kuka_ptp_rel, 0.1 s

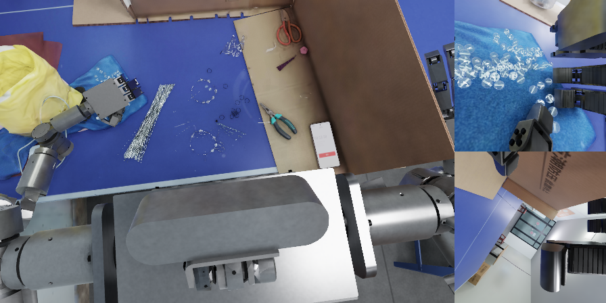R joints -157 58 -72 122 8 87 158, 263 -500 345, 94 0 -34, -34 1 -94, 124, tips -60 -28 152, -103 -170 146, -79 -190 142, -5 -90 64. L joints -100 -49 -64 66 -144 -62 -30, 467 318 11, 31 12 -94, 73 -67 16, 16, tips -57 94 116, -56 114 112, -32 137 121, -11 105 32. Camera 65 -2 910, 17 -2 -99, -12 -99 0

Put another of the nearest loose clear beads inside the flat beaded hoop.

L: PTP_REL {A1 0.10, A2 0.39, A3 -0.06, A4 0.88, A5 -0.11, A6 0.44, A7 -0.51}
L: GRIP(17.4)
